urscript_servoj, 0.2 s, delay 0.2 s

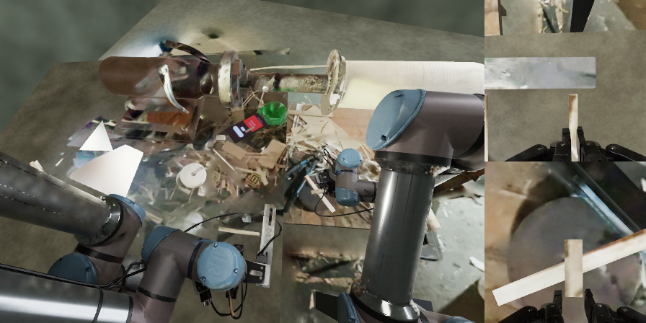R joints 87 -31 119 -177 -89 71, 487 -289 41, 0 0 -100, 96 29 0, 28. L joints -10 -93 143 -141 -90 -188, 78 49 334, 0 -1 -100, -100 1 0, 9. Camera 69 -20 1053, 45 13 -88, 14 -99 -8
servoj([1.5134, -0.5489, 2.0774, -3.0969, -1.5592, 1.2331]) # right
rq_move(174) # right
servoj([-0.1659, -1.6156, 2.4926, -2.4622, -1.5713, -3.2794]) # left
rq_move(229) # left

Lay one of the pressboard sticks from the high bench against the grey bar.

servoj([1.5144, -0.5151, 2.0617, -3.1146, -1.5593, 1.2279]) # right
servoj([-0.1677, -1.5789, 2.5052, -2.5111, -1.5752, -3.2849]) # left
rq_move(255) # left
